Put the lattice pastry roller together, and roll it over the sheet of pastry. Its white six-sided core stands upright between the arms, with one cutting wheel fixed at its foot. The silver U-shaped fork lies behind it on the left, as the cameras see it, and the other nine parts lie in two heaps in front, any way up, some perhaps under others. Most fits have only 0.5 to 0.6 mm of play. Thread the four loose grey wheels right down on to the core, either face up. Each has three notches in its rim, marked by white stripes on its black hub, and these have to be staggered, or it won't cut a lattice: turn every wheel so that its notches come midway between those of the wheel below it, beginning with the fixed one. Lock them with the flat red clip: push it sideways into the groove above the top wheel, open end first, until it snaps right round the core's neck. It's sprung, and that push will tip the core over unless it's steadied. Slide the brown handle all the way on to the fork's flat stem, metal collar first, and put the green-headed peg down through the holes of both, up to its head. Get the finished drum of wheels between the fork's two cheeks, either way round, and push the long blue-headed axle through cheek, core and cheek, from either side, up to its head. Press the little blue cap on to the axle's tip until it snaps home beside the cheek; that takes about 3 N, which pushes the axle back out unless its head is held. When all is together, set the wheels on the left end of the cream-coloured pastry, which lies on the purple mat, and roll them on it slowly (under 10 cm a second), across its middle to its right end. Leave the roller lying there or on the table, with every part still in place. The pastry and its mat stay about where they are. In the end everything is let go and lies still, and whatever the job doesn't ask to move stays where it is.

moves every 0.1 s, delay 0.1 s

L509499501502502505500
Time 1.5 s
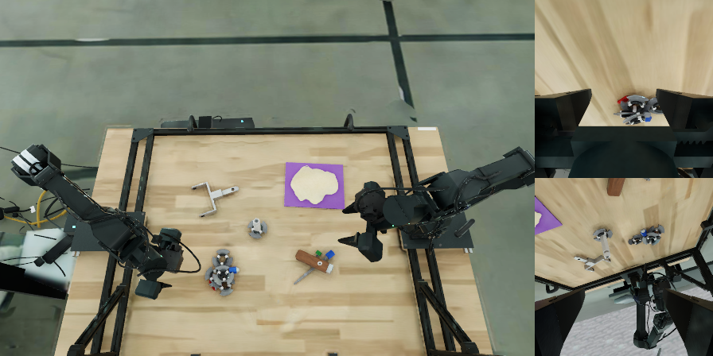C565 R541695307427568503475477406080 L431746289533593484525508596080

L518499501504504510500
L531497501505506516488
L537497501505508520488
L541496502501507522485
L540496501499507522491
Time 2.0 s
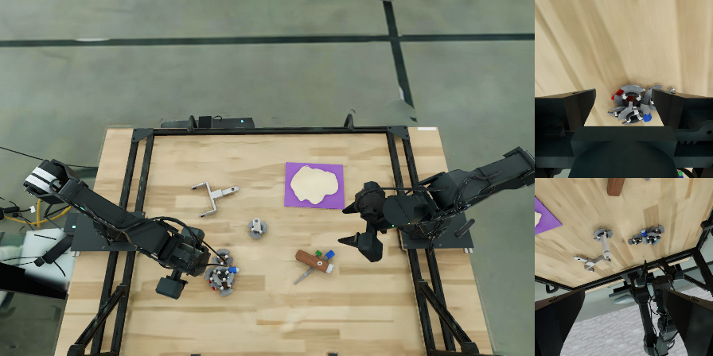C565 R541695307427568503475477406080 L443744290508599488531509595067

L540495501495505522487
L540495500492505521492
L533500500491503517491
L527505500492502514495
L515511500496501507500
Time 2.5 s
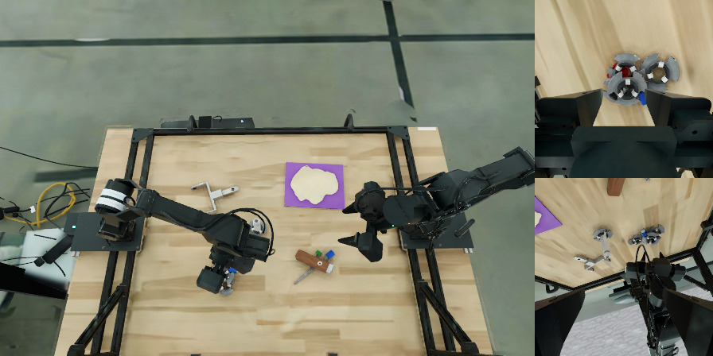C565 R541695307427568503475477406080 L461743290473594477531531590050

L506513499
L499509499
L500503500
hold
hold
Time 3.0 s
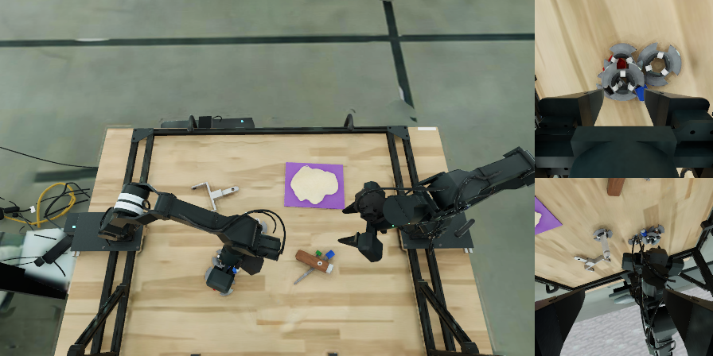C565 R541695307427568503475477406080 L464747290470592474531535588049

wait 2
L498504499500499501500
L497509497501499501500
L496513496
L497515495
L497513497
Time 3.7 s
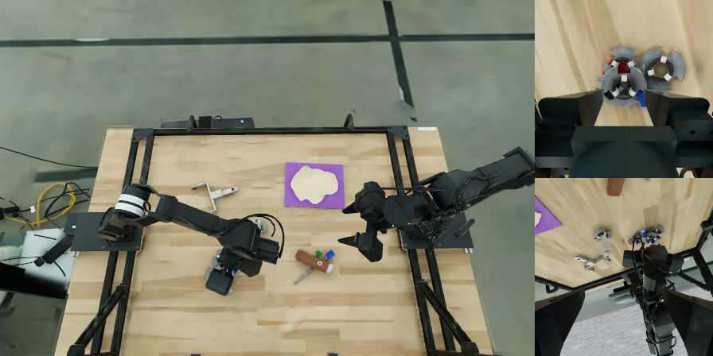C565 R541695307427568503475477406080 L462750289469592475530534589049

L498510498
L499505499
hold
L499500500500500500460
L499500500500500500460
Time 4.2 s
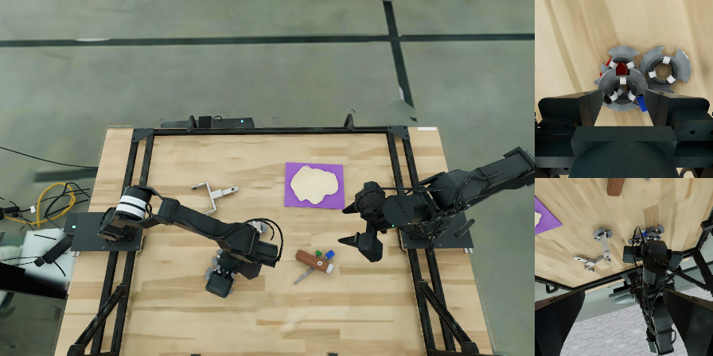C565 R541695307427568503475477406080 L462753288469592475530534589042

L500500500500500500464
L500500500500500500468
L500500500500500500468
L500501500500500501468
hold
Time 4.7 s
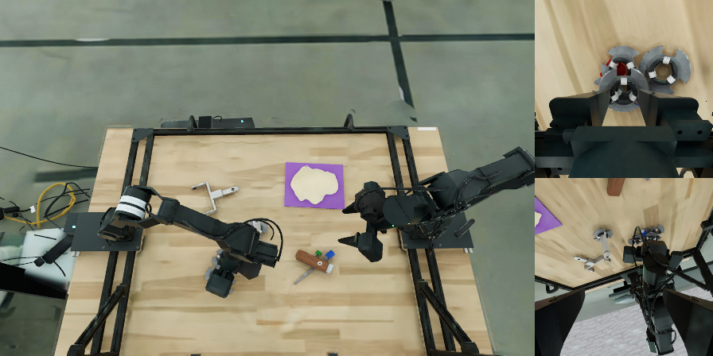C565 R541695307427568503475477406080 L462753288469592475530534589033

hold
hold
hold
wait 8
L499492500
L499485500
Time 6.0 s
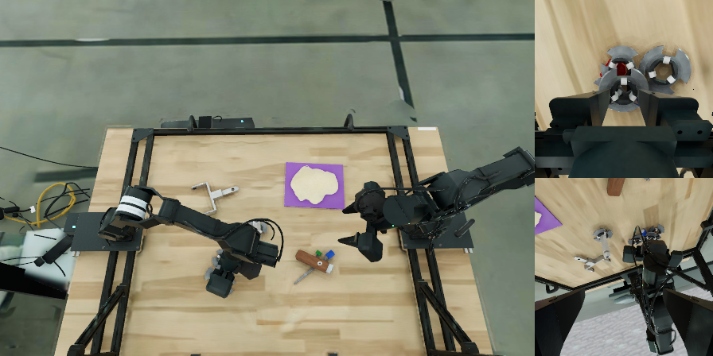C565 R541695307427568503475477406080 L462753288469592475530534589033

L508476511501504495490
L516472524502509491490
L526470538503515486490
L531471545505518484490
L533472547507519484490
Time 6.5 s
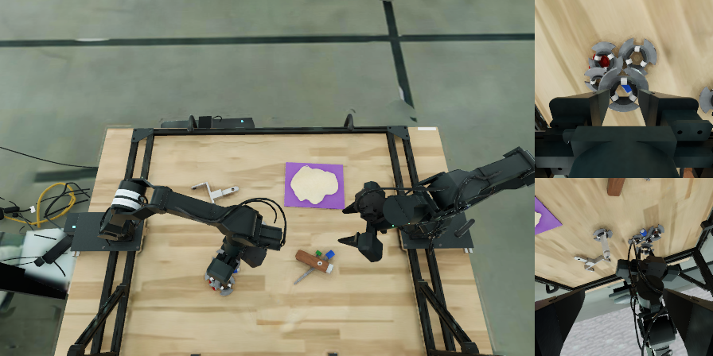C565 R541695307427568503475477406080 L469742299478596481546527585033

L531473546508519486490
L532476548510519488490
L534480550511518489490
L523495533508511493490
L510507514503504497490
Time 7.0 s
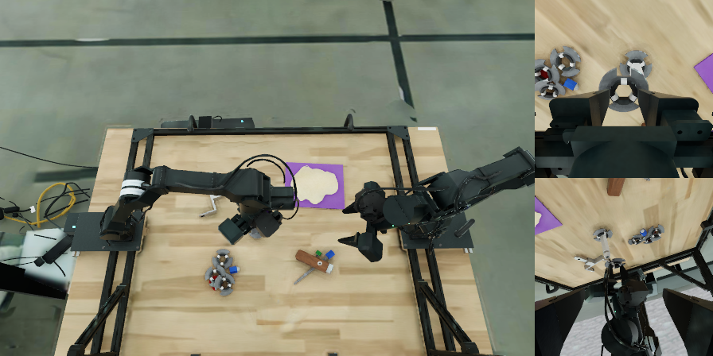C565 R541695307427568503475477406080 L485731324495600500574503567033

L502509502
L501502501
hold
hold
hold
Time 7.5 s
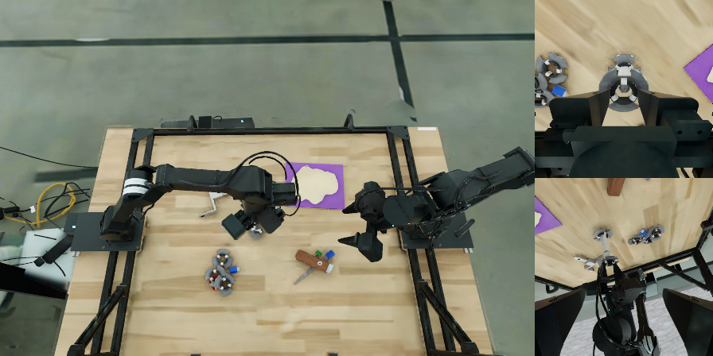C565 R541695307427568503475477406080 L486734326497600501575502566033

L502503500502501500490
L503507500503502500490
L502509499
L501510501
L500510500
L500509500
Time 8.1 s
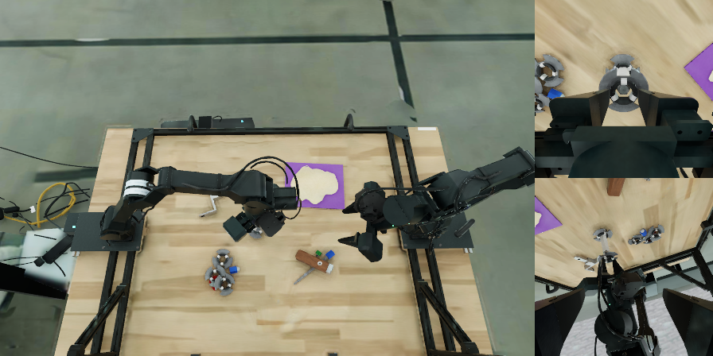C565 R541695307427568503475477406080 L487737326497600504576500565033

L500510500
L500510500
L500510500
L500510500
L500510500
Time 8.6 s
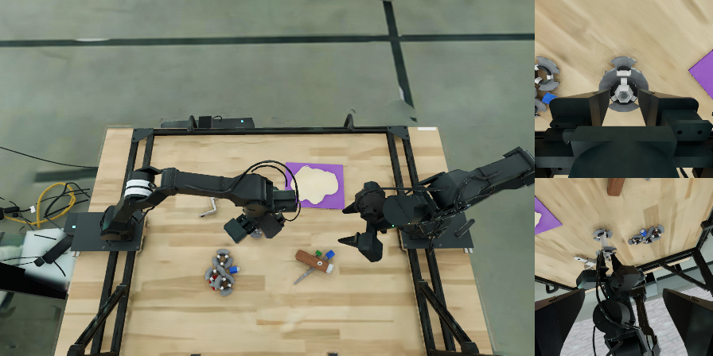C565 R541695307427568503475477406080 L487742326497600504576500565033

L500510500
L500510500
L501510500
L500510500
L500510500
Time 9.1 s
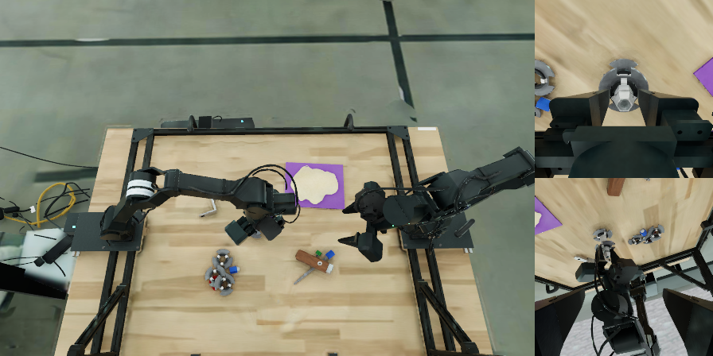C565 R541695307427568503475477406080 L487746326497600504576500565033

L500510500
L500510500
L500511500
L500510500
L500510500
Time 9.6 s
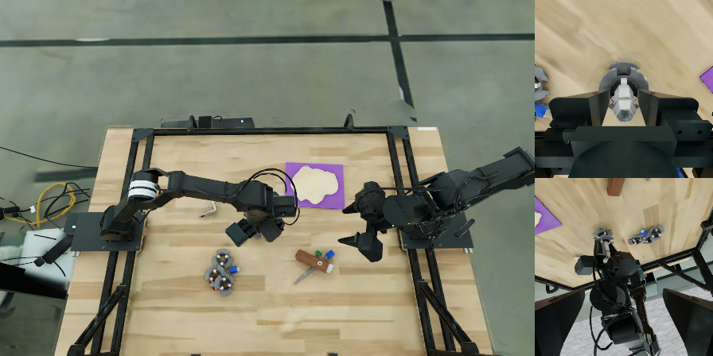C565 R541695307427568503475477406080 L487751326497600504576500565033

L500510500
L500506500
L500502500
hold
hold
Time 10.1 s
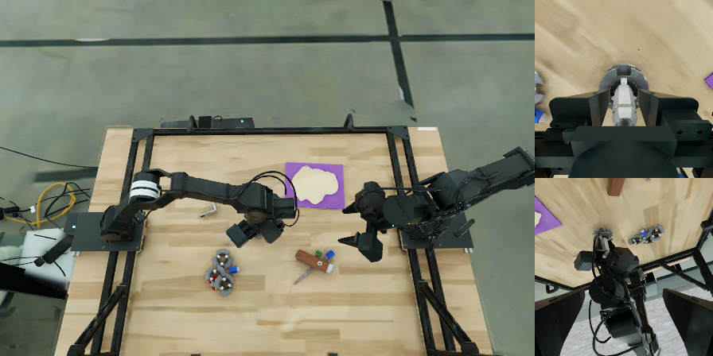C565 R541695307427568503475477406080 L487754326497600504576500565033

L500501500500500500514
L500501500500500500512
L499490500500500500510
L499479500
L500464500
L500454500
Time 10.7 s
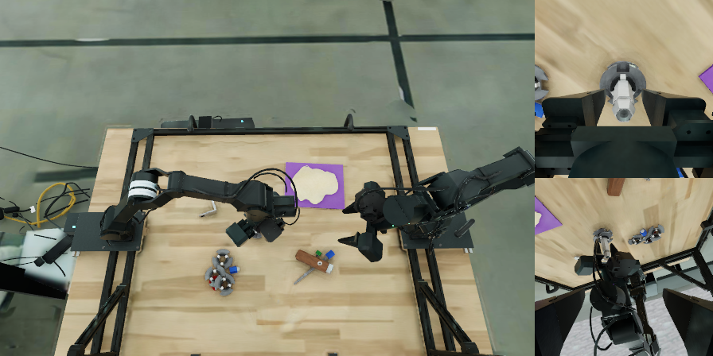C565 R541695307427568503475477406080 L487749326497600504576500565044

L490461491500507500500
L480472482500514500500
L467493471500523500500
L459504465499528500500
L458518463499531500500
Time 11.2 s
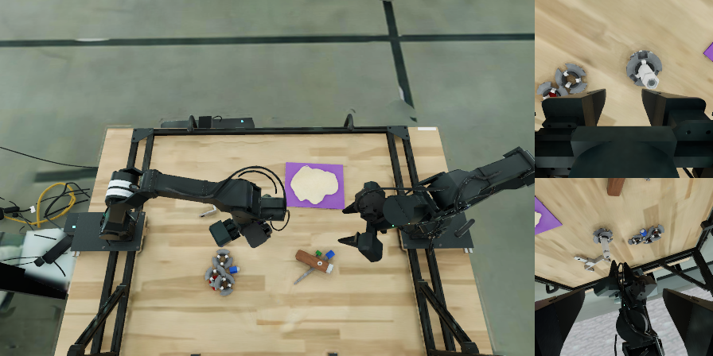C565 R541695307427568503475477406080 L478735318498600504589500546044

L462525466499531500500
L468531472500527500500
L473532476500523499500
L485525486499513499500
L496518495500504500500
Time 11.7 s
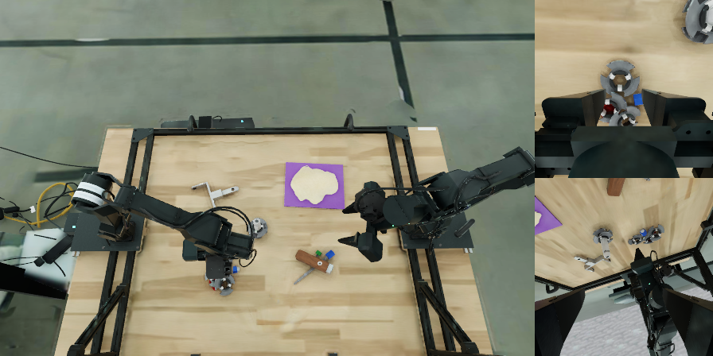C565 R541695307427568503475477406080 L462749303499600503600501501044

L501508500
L500503501
L500500500
hold
L501503500
L501506501
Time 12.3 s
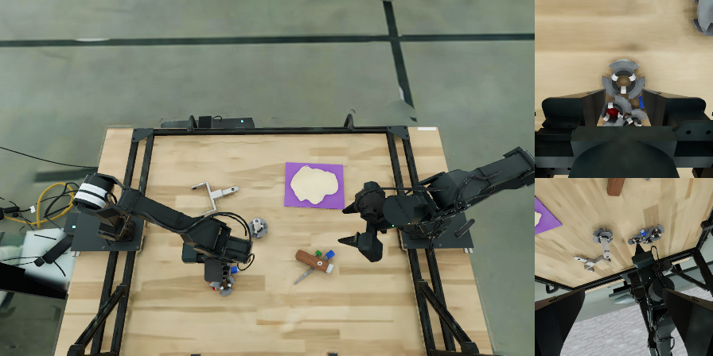C565 R541695307427568503475477406080 L461752302499600503600501499044

L500510501
L500513500499500500500
L500513500
L500511500
L500509500
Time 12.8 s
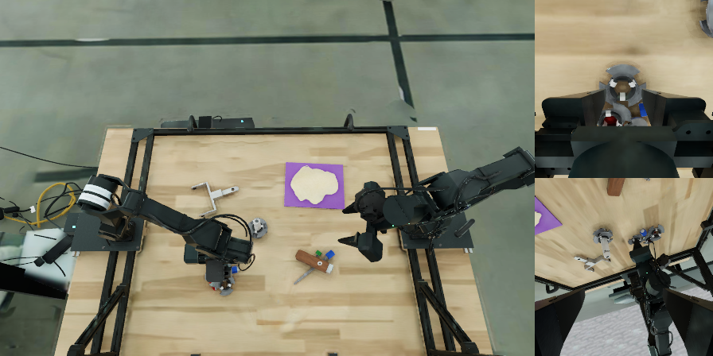C565 R541695307427568503475477406080 L461757303499600502600501500044

L500507500
L500504500
hold
L499501499500500501460
L500501500500500501460
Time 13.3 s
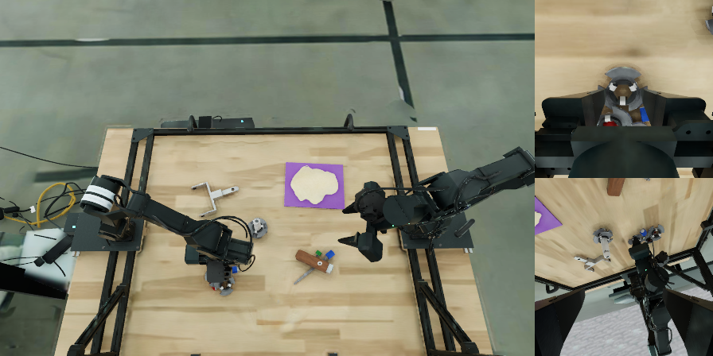C565 R541695307427568503475477406080 L461759303499600502600501500039

L500500500500500500467
L500500500500500499468
L499500499500500500468
hold
hold
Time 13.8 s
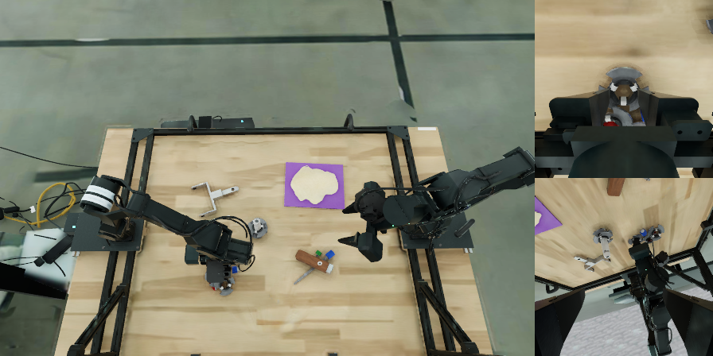C565 R541695307427568503475477406080 L461760302499600502600501500033

hold
hold
L500494500
L500488500
L502478502500498500490
L503472504500497500490
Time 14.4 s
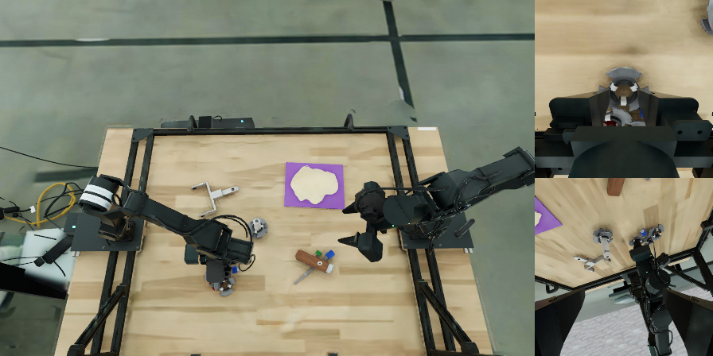C565 R541695307427568503475477406080 L462756302499600502600501500033

L513463512500489500490
L522459519499481500490
L527459524499476499490
L525462524500476500490
L529469526500477500490
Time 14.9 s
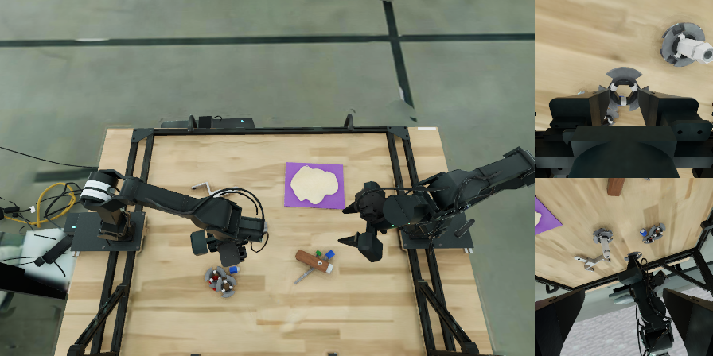C565 R541695307427568503475477406080 L470738310499600501596501527033

L533475530500477500490
L536487532500477500490
L536496531500477500490
L523506520500486500490
L511511510500495500490
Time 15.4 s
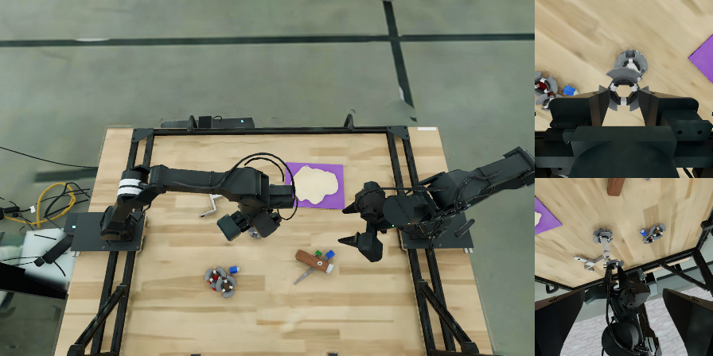C565 R541695307427568503475477406080 L485731324497600501579502561033

L503507502
L501502501
hold
hold
L500504500500499499490
L500508501501498498490
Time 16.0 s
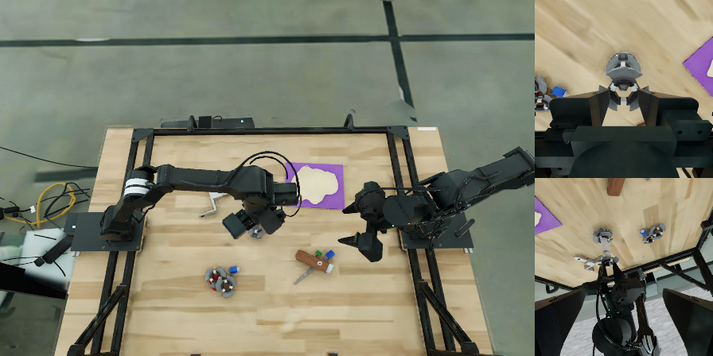C565 R541695307427568503475477406080 L487734326497600501578501563033

L500510500
L501509501
L501509501
L500509500
L500511500
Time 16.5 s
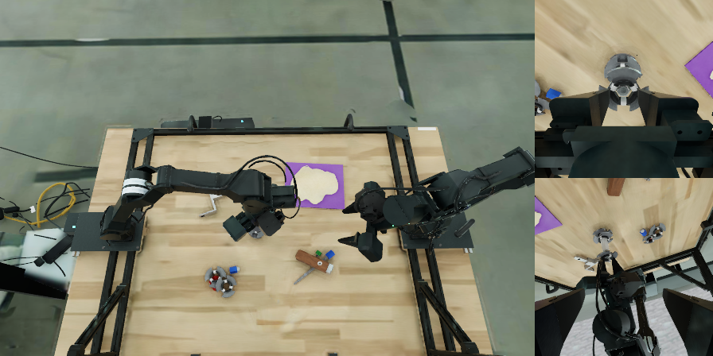C565 R541695307427568503475477406080 L487738326499600502577500564033

L500510500
L500509500
L500510500
L500510500
L501510500
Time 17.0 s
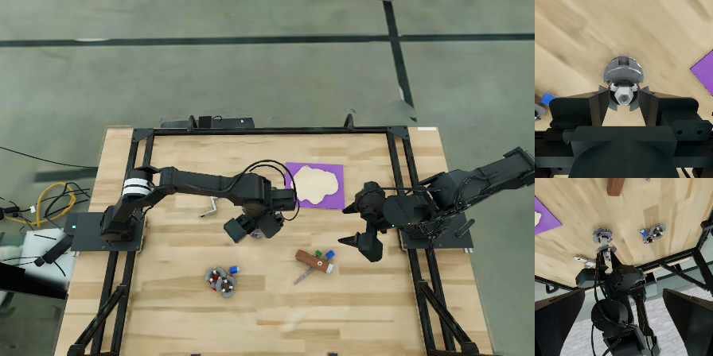C565 R541695307427568503475477406080 L487743326499600502577500564033

L501510500
L500510500
L500510500
L501510500
L500510500
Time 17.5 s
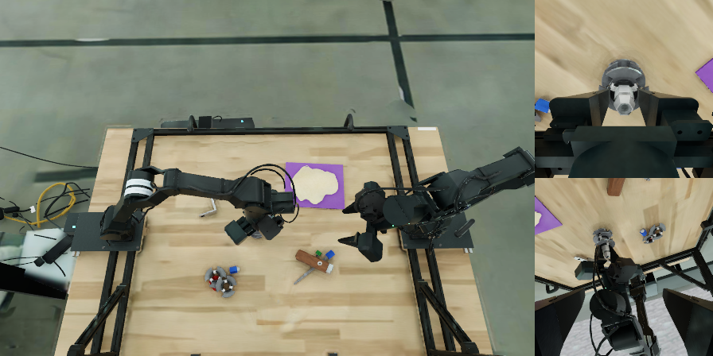C565 R541695307427568503475477406080 L487748326499600502577500564033

L500510500
L500506500
L500502500
hold
hold
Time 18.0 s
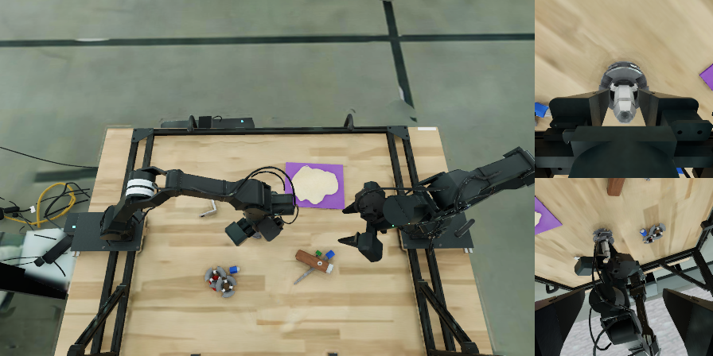C565 R541695307427568503475477406080 L487750326499600502577500564033

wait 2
L500501500500500500514
L500501500500500500512
L500491500500500500510
L500481500
L500466500
L499457500
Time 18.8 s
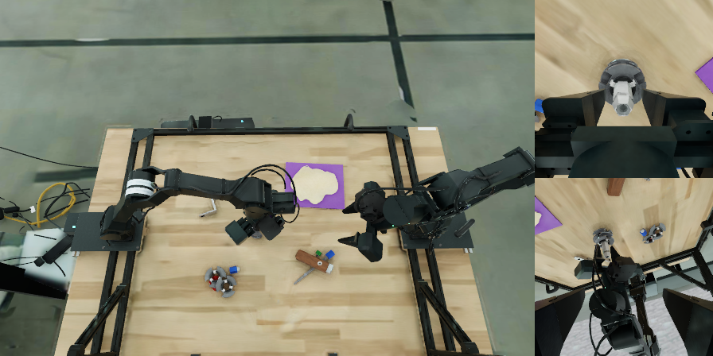C565 R541695307427568503475477406080 L487746326499600502577500564044

L490470480499492503500
L480488459499485506500
L477502452501481508500
L479507456502479509500
L478511457504478509500
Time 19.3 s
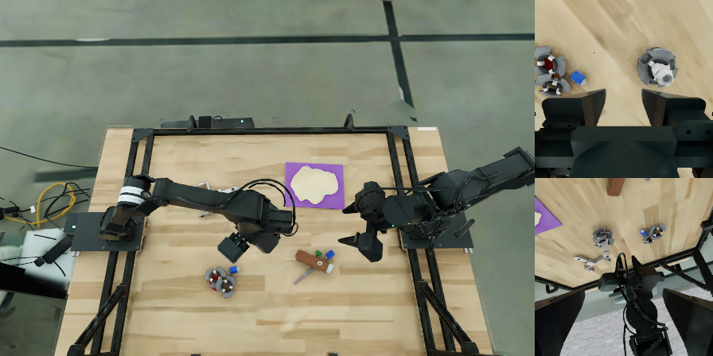C565 R541695307427568503475477406080 L480737311490599502562505578044

L476513453505478509500
L476513449507479507500
L476512450508479507500
L480513458508482505500
L483516466508485504500
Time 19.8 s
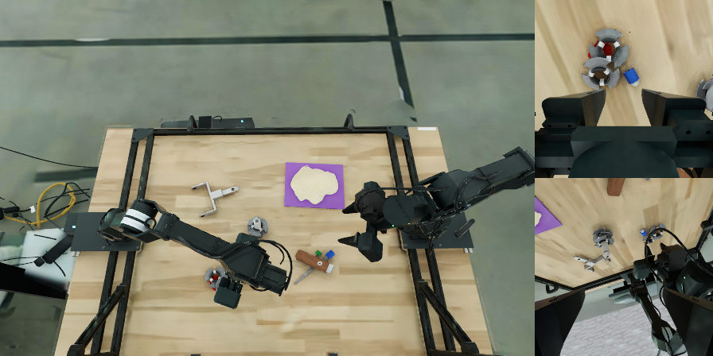C565 R541695307427568503475477406080 L469744287475596508529500596044

L492516482505492502500
L498515494502498500500
L501508500
hold
L501499499
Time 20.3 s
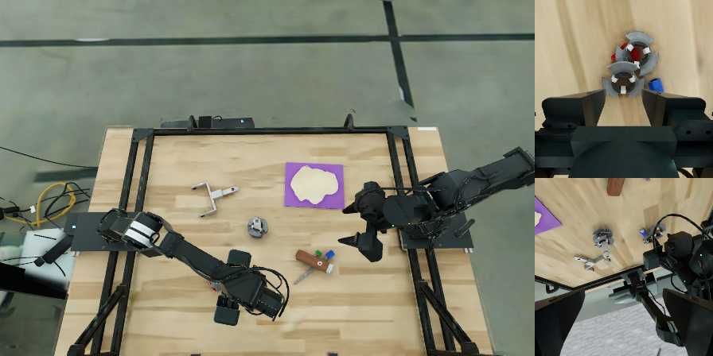C565 R541695307427568503475477406080 L466750280471595511520494598044

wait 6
L499504501500499501500
L498509502500499502500
L497513502
L497516502
L498513501
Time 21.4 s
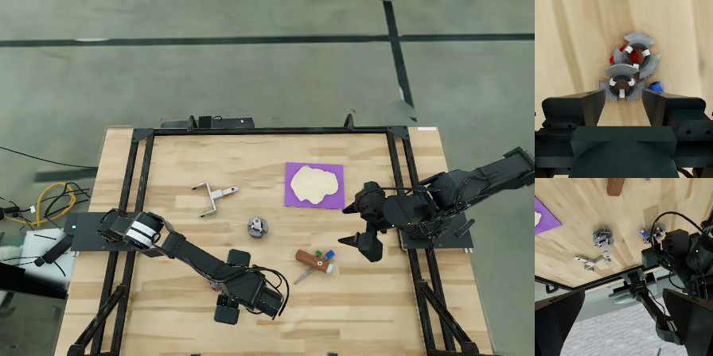C565 R541695307427568503475477406080 L465754281470595512519494598044

L498510501
L499505500
L499502501
L500500500499500500460
L500501500499500500460
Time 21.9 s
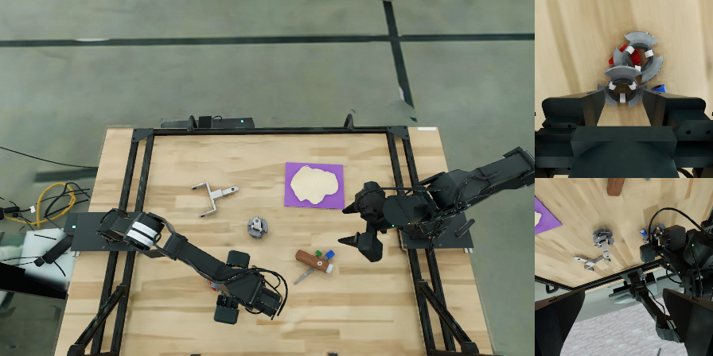C565 R541695307427568503475477406080 L464757281470595511519494598039

L500500500500500500467
L500500500500500500468
L499500499500501500468
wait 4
L500493500
L500486500
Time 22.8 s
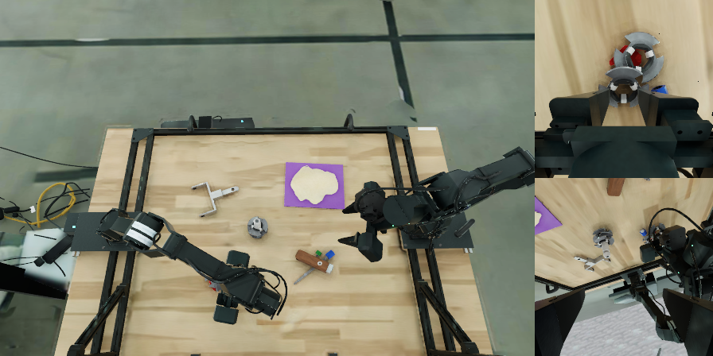C565 R541695307427568503475477406080 L464757281470595511520495598033

L503477506499498499490
L507472513498497497490
L516471530496493492490
L523473543495491488490
L526474550496489486490
